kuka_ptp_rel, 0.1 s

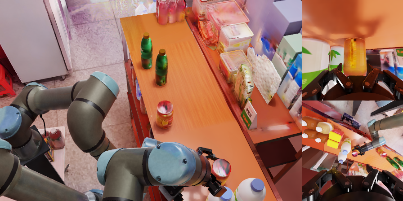R joints 45 -126 110 -96 -70 -40, 381 -365 805, 49 2 -87, 0 100 2, 88. L joints 30 -31 92 -228 -82 -2, 564 -333 470, 60 -76 -22, 78 62 0, 87. Camera 79 -512 1539, 37 47 -80, 79 -62 0

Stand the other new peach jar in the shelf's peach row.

L: PTP_REL {A1 0.07, A2 0.08, A3 -0.20, A4 0.13, A5 -0.07, A6 0.02}
L: GRIP(87.6)
